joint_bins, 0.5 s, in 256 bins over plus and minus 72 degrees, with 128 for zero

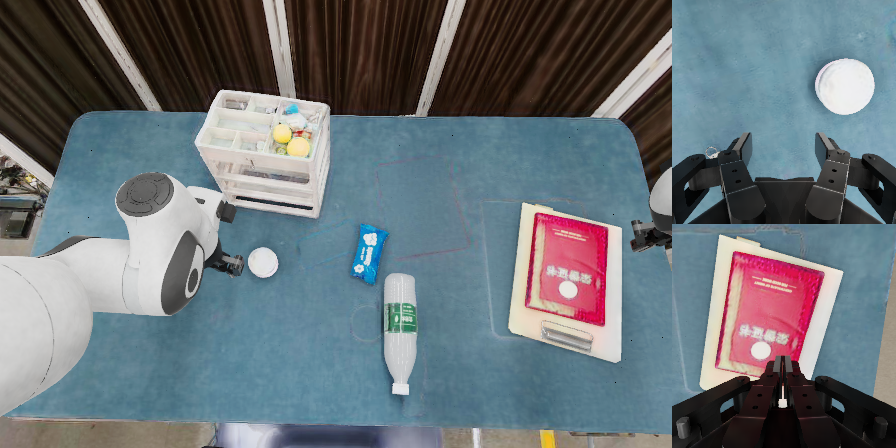R joints -42 14 16 -119 -5 132 -72, 517 -513 189, 0 0 -100, 7 -100 0, 1. L joints -6 7 6 -149 -2 156 -34, 436 249 81, 0 0 -100, -16 -99 0, 57. Camera 237 -5 864, 37 3 -93, 9 -100 0

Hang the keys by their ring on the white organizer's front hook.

128 128 128 128 128 128 128 3 132 123 136 121 128 130 104 128
